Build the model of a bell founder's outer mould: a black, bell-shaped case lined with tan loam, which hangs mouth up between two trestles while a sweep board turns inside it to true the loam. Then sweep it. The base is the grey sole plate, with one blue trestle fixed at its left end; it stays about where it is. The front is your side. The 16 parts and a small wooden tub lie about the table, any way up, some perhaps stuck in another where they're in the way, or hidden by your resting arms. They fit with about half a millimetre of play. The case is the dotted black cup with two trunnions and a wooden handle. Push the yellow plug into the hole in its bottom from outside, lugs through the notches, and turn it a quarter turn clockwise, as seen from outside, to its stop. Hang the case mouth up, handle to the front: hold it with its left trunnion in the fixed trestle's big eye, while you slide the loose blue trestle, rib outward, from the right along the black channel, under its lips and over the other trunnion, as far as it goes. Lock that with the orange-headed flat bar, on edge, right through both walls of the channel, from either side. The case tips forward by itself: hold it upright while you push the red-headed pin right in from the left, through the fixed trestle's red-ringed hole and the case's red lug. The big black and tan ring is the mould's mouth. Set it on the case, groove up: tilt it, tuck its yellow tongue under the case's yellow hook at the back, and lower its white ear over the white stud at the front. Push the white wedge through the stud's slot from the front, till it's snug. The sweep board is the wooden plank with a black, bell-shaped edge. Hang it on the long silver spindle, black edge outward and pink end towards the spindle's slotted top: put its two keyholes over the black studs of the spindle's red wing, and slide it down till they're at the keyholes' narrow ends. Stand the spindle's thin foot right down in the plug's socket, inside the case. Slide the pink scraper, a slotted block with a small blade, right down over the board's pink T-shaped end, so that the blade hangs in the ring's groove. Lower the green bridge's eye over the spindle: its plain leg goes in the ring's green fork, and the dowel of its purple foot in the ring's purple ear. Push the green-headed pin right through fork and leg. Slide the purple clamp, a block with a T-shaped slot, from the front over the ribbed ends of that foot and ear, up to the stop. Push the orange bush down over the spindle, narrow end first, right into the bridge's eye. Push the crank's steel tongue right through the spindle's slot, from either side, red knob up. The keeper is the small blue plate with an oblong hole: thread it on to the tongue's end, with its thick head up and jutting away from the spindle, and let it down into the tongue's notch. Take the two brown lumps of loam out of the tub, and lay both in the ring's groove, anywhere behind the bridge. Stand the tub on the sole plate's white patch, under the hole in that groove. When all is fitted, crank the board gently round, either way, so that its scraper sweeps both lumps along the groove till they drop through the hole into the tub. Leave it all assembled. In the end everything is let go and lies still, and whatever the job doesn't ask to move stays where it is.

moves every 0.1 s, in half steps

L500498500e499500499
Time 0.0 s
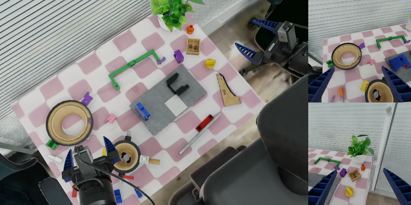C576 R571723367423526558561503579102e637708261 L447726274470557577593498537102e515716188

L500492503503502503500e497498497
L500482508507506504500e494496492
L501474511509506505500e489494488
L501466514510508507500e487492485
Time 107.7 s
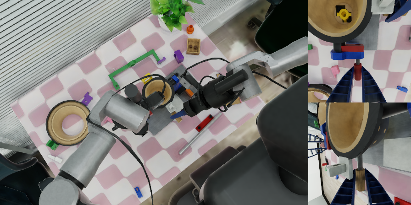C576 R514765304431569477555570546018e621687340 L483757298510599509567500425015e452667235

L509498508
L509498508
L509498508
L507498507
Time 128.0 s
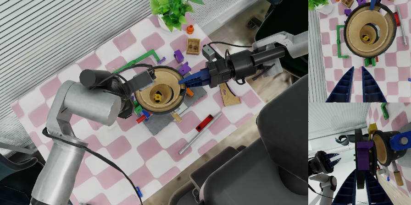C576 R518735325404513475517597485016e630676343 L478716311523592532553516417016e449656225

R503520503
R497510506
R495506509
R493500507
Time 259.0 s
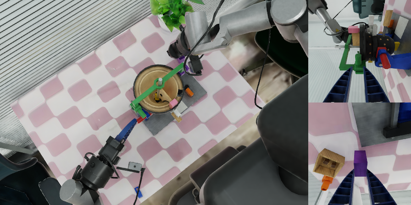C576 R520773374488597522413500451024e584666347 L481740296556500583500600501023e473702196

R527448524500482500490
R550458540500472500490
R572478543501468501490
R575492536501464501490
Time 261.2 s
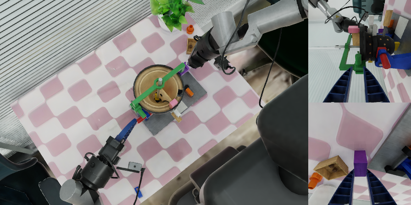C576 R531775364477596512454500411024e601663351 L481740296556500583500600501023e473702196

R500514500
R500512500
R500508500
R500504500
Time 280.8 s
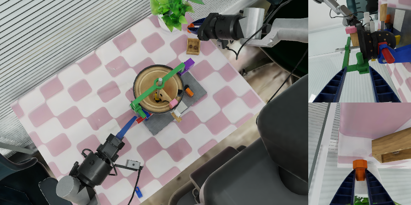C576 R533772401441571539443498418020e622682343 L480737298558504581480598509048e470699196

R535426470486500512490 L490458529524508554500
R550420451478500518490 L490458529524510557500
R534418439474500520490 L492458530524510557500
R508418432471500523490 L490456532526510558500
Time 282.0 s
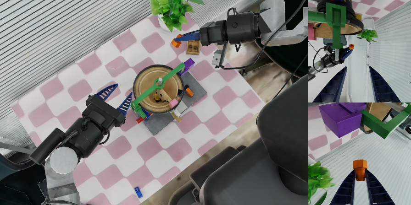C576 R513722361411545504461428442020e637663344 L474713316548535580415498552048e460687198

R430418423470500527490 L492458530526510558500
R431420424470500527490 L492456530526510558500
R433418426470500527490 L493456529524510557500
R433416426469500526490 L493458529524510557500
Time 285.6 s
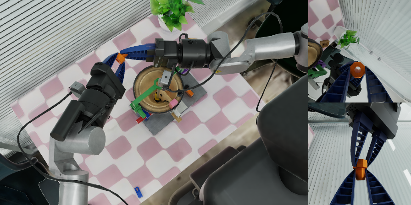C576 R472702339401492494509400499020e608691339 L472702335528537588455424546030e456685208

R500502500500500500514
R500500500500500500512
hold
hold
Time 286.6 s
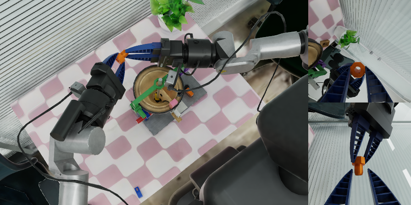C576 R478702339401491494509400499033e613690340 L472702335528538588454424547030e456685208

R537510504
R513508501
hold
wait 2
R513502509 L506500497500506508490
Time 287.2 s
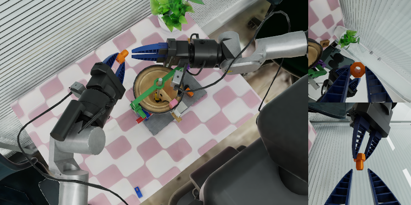C576 R481703340401491494509400500033e617689340 L472702335528538588456424547030e456685208

R525500517 L511500497501512517490
R543500533 L521500492499524531490
R554500541 L529500489499534543490
R547504537 L529496489500536548490
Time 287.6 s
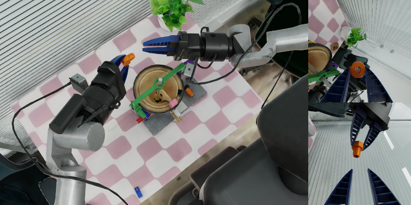C576 R490702346401491494509400500033e622683342 L477702333534546582485416553030e455681211

R534504528 L531498487498536550490
R516502515 L533498487500538551490
R505502510 L533498487500538551490
L533498487500538551490
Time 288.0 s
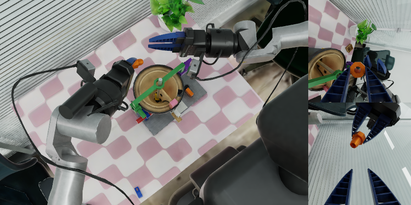C576 R493703348401491494509400500033e624680343 L483702330536560572531420552030e452675217

L533496487500540551490
L533496487500538551490
L533496487500538551490
L533498487500540551490
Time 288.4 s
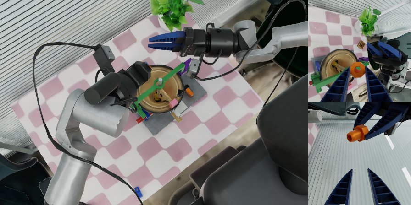C576 R493703349401491494509400500033e624680343 L489702327529573562570440538030e450669224

L535498488500540551490
L536498487500538551490
L536496487500540551490
L535498488500540551490
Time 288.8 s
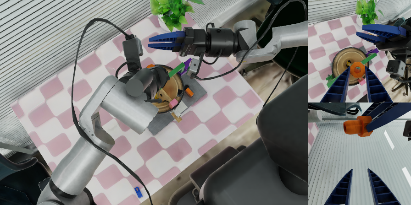C576 R493703349401491494509400499033e624680343 L496702324517582555595471515030e451663234

L535498488500540551490e514480559
L531506487499534543490e514490550
L526512492500528535490
L514518494500516521490
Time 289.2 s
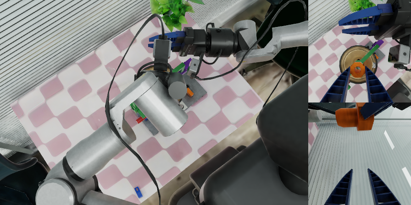C576 R493703349401491494509400499033e624680343 L501704322504585552600499494030e453661243

L508518497500506508490
L501512499
L503506497
hold
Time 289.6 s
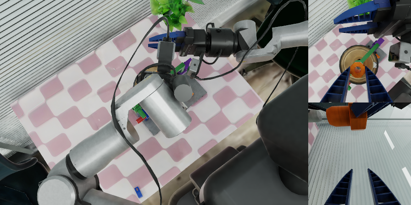C576 R493703349401491494509400499033e624680343 L502706322503585552600501492030e454661244

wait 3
L497502500497500500490
L496504499
L497506500
L500510500
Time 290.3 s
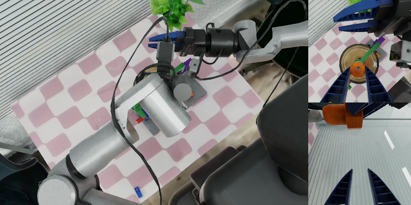C576 R493703349401491494509400499033e624680343 L501707322502586551600502492030e454661244

L500506500
hold
hold
hold
L501502501
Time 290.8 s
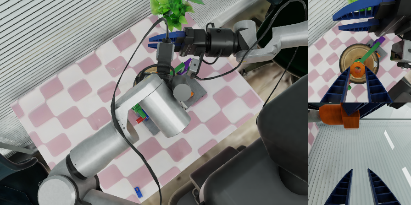C576 R493703349401491494509400499033e624680343 L501707322503586551600502492030e454662243

L501506501501500499490
L500508500
L500508500
L499508501
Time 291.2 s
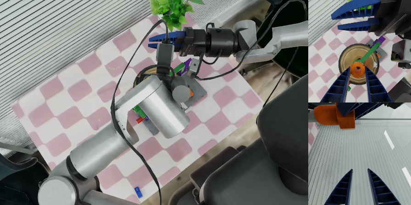C576 R493703349401491494509400499033e624680343 L501709322503586552600501492030e454663243

L500508500
L500510500
L500510500
L500510500
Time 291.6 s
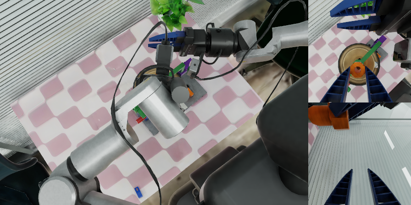C576 R493703349401491494509400499033e624680343 L501710322503586552600501493030e454664242

L501510501
L501510501
L501508501
L500508500
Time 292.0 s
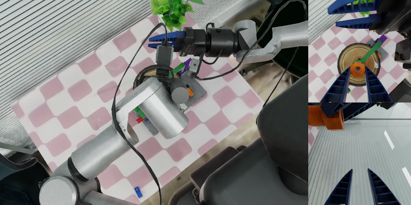C576 R493703349401491494509400499033e624680343 L501712322503586552600501493030e454665242

L500508500
L500510500
L499510501
L501506501
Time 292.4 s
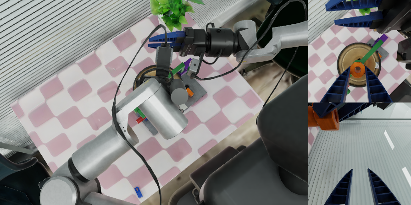C576 R493703349401491494509400499033e624680343 L501714322503586552600501492030e454666242

L501506501
L499508501
L499512501
L499512501
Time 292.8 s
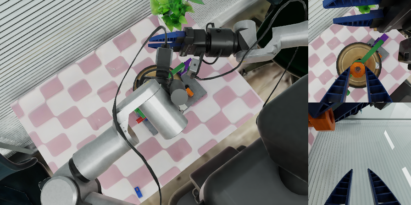C576 R493703349401491494509400499033e624680343 L501715322503586552600501492030e454666241

L499508501
L499506501499500499490
L499508501
L499510501
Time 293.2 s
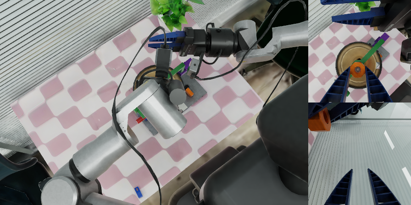C576 R493703349401491494509400499033e624680343 L501717322504586551600500492030e454667241

L499510501
L499508501
L499508501
L499508501
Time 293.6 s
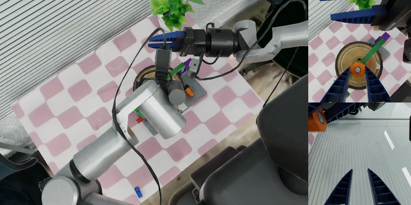C576 R493703349401491494509400499033e624680343 L500718323504586551600501492030e454668241

L499510501
L500512500
L501514499
L500510500
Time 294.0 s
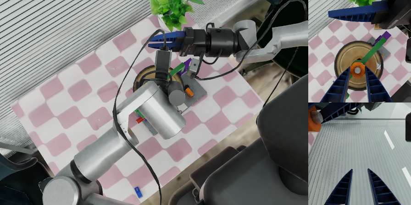C576 R493703349401491494509400499033e624680343 L500720322504586551600501492030e454669241

L499508501
L499508501
L499508501
L500510500
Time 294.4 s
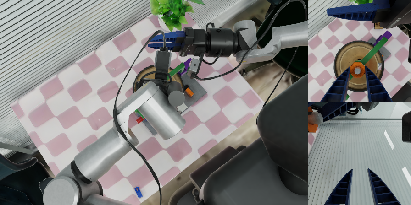C576 R493703349401491494509400499033e624680343 L500721323504586551600501492030e454670240

L500510500
L500510500
L500510500
L500512500
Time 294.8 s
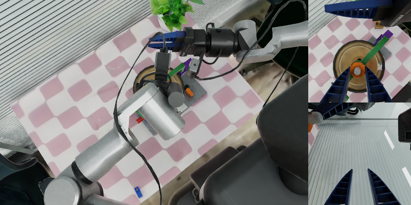C576 R493703349401491494509400499033e624680343 L500723323504586551600501492030e454671240

L500512500
L500510500
L499508501
L499510501
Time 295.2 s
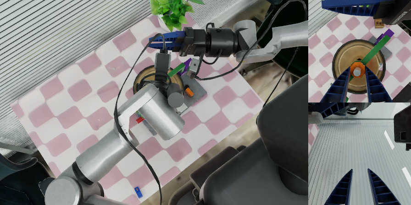C576 R493703349401491494509400499033e624680343 L500725323504586551600500492030e454671240

L500510500
L500506500
L501506499
L500500500
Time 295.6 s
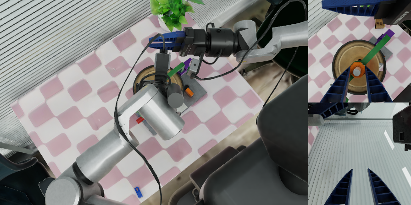C576 R493703349401491494509400499033e624680343 L500725323503586552600501492030e454672240

hold
hold
hold
hold
L500500500501500501514
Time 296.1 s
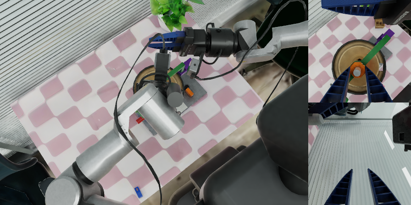C576 R493703349401491494509400499033e624680343 L500725323504586551600501492030e455672240

L500500500501500501509
L500500500500500500507
hold
hold
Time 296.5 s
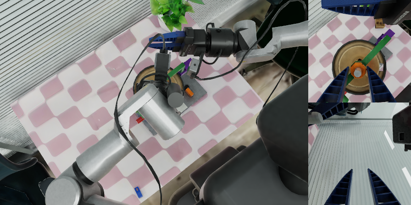C576 R493703349401491494509400499033e624680343 L500725323503586551600501492038e454671240

hold
L500492494
L499482489
L499464480
L497452473
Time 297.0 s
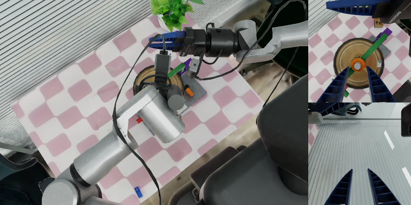C576 R493703349401491494509400499033e624680343 L500720320504586551600500492038e454669239

L498466485
L497488497
hold
hold
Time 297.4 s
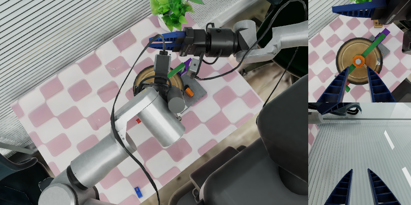C576 R493703349401491494509400499033e624680343 L500718319503586551600501492038e452667237

L489498485499496499486
L480500471496490496486
L459500444490480493491
L442500421485474489500
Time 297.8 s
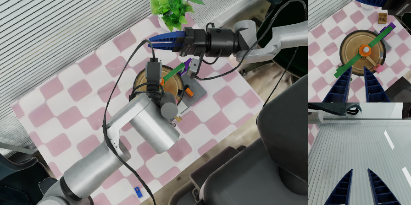C576 R493703349401491494509400499033e624680343 L494718310502588547600496502024e451664229

L430500410485470489500
L429502409484468488500
L429512406481468488500
L429522409482466490500
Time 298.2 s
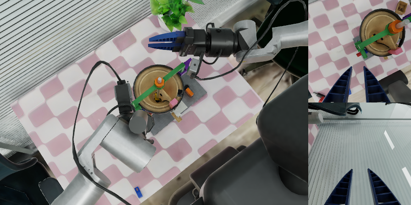C576 R493703349401491494509400499033e624680343 L480719291501593536596489526024e449656210

L432538409481464488500e514470410
L433548407480464487500e519472423
L433554407481464485500
L432556409480462487500
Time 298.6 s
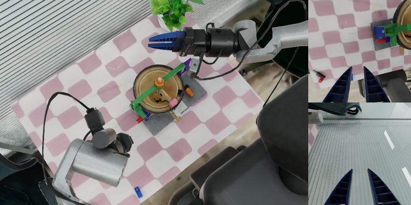C576 R493703349401491494509400499033e624680343 L466728273503597523585485551024e453649195

L433556407478462486500
L435556408478464486500
L433562410480464487500
L439568412480464487500
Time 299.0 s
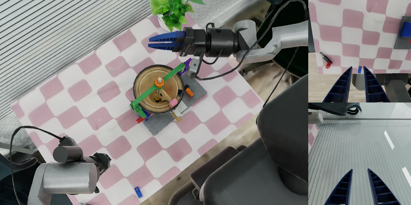C576 R493703349401491494509400499033e624680343 L453740255508599511568487572024e455645190

L443576416480464487500
L449580425480466487500
L452584425481466485500
L451584426482466487500
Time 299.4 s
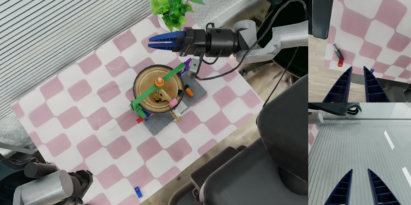C576 R493703349401491494509400499033e624680343 L441757239517599500547492588024e454655190

L452580427481468488500e502582507
L456578433484470488500e504586517
L468558455490476491500
L477538469491484495500
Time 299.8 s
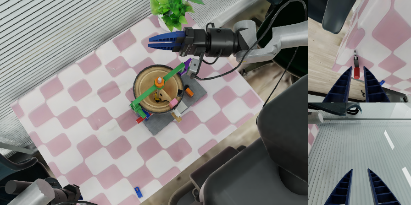C576 R493703349401491494509400499033e624680343 L433770227524597494529499596024e455668192

L488516489497494497500
L497504494
L500500500
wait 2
L504520498
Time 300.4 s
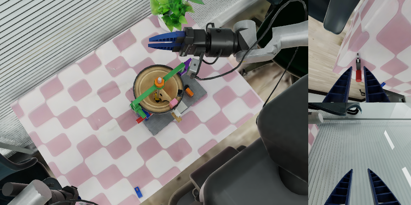C576 R493703349401491494509400499033e624680343 L432772226525597493528499596024e455671194

L511538497500498500500
L514542496
L511536494
L507528495
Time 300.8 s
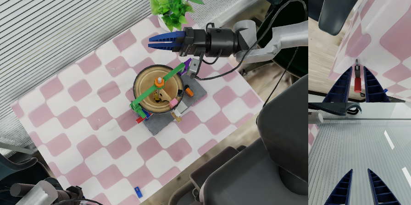C576 R493703349401491494509400499033e624680343 L434779226525597494527499596024e456675195

L507522495
L503516497
L503512497
L501506499500500500477
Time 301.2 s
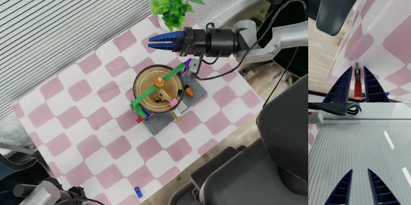C576 R493703349401491494509400499033e624680343 L435782226525597494527499596018e456677195

L500502500500500500477
L499502499499500501490
hold
hold
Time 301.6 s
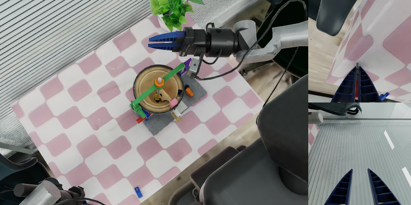C576 R493703349401491494509400499033e624680343 L435782226525597493527500596004e456676195

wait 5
R501500499490500499500 L501492499
R503500500480502498500 L501484499
R506502500460502499500 L503464508506502503497
R508502500443504500500 L505446518510504504497
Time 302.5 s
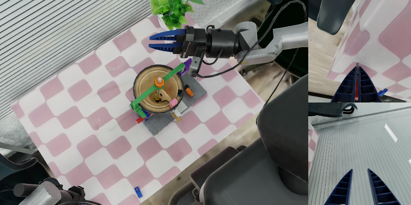C576 R494703349400491497508403521033e625680343 L436777227524597495528498596004e456671192

R510504498439504499500 L515428540519508506497
R510504495436504499500 L524418560529510510497
R511502497436504499500 L532412569533512511497
R510502495436504499500 L535410569533514511497
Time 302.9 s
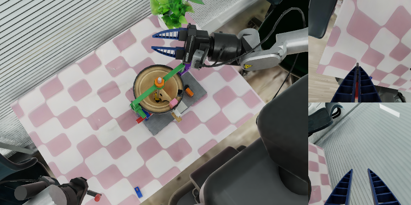C576 R496704349400492505509423563033e628682341 L441760240517597515535480591004e457654186

R510502498436504499500 L535410572536514511497
R511502497436504499500 L535410572535514512497
R511502497439504499500 L535412569532514513497
R510500495439504499500 L535412572535514512497
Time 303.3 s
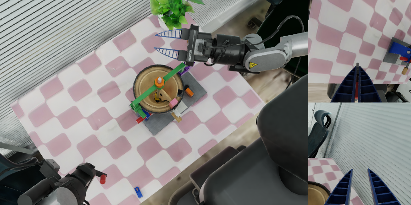C576 R498705350401497511511460591033e632682339 L447741257511591540547460578004e460632187

R507500495455504499500 L535420575535514512497
R504498496472502501500e504488504 L537424579535512512497e521458500
R503500497487500499500e500488506 L541426591537514512497
L542430594539514514497
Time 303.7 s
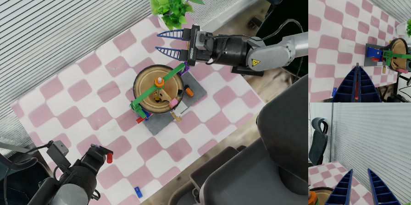C576 R498705349401500513513477596033e633680340 L455725275508578562559447560004e463624188

R498498496 L545432600540514512497
L545430600540514512497
L546430601540516512497
L547430600540516512497
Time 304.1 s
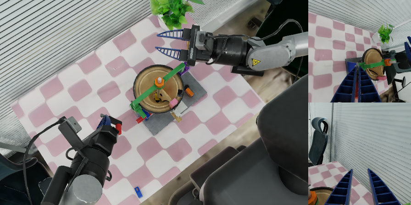C576 R498705349401500513513477596033e633680340 L463711295509558581570439537004e460631186

L547432600540516512497
L547434600542516511497
L548450605542514511497
L545466608540514512497
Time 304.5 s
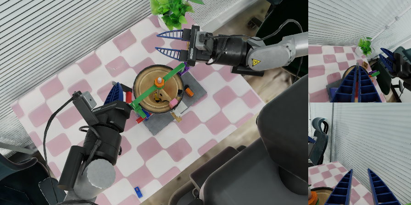C576 R498704349401500513513477596033e633680340 L473700316514533593579439510004e454648193

L552484612536514511497
L550492615537514512497
L552496612536514511497
L545496608536512508497e534652582
